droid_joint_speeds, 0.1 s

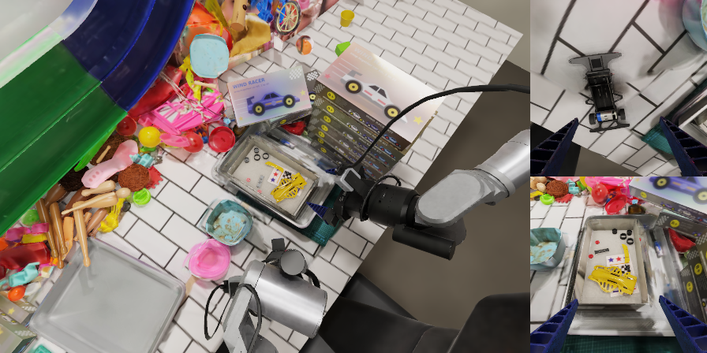R joints -22 -72 71 -135 25 61 5, 337 -217 109, 80 12 -59, 15 -99 0, 103. L joints -44 25 -50 -109 45 99 -29, 272 12 77, 3 -10 -99, 73 -68 9, 103. Camera 310 38 771, 22 -26 -94, -76 -66 1

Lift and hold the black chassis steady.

[0.00, 0.00, 0.00, 0.00, 0.00, 0.00, 0.00, 0.00, -0.09, 0.06, -0.20, 0.03, 0.06, 0.02, -0.40, 0.00]
